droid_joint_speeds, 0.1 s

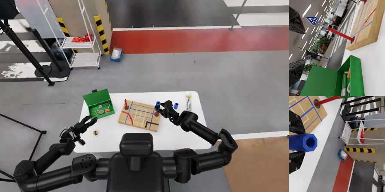R joints -43 -72 55 -126 -79 23 -22, 517 -164 223, 75 42 -51, 50 -87 1, 36. L joints -82 106 -119 -116 -89 16 25, 423 355 226, 80 -55 -25, 43 81 -41, 57. Camera -108 -42 1327, 55 -1 -84, -2 -100 -1

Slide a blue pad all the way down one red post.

[0.02, 0.01, 0.01, 0.01, 0.01, -0.01, 0.00, 1.00, 0.00, 0.00, 0.00, 0.00, 0.00, 0.00, 0.00, 0.39]
